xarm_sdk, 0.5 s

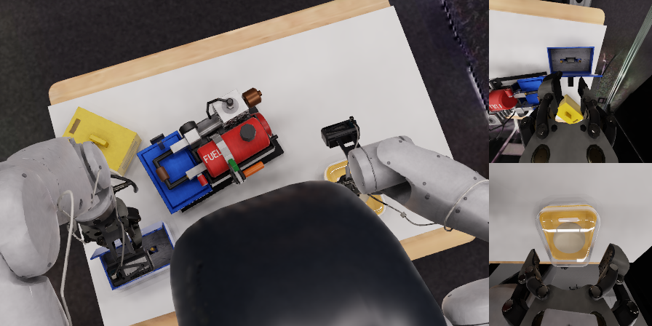R 258 -255 55, 1 0 -100, 3 -100 0, 117. L 279 205 186, -33 -4 -94, -13 99 0, 27. Camera 140 21 1270, 19 -6 -98, -29 -96 0
right.set_servo_cartesian([257.5, -254.9, 55.1, 180.0, -0.4, 1.9])
right.set_gripper_position(824)
left.set_servo_cartesian([279.2, 204.7, 186.0, -179.9, -19.4, -172.8])
left.set_gripper_position(191)

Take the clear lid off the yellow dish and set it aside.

right.set_servo_cartesian([254.8, -253.1, 38.6, 180.0, 0.0, 1.9])
right.set_gripper_position(582)
left.set_servo_cartesian([249.5, 201.3, 174.5, -179.9, 1.9, -173.2])
left.set_gripper_position(195)
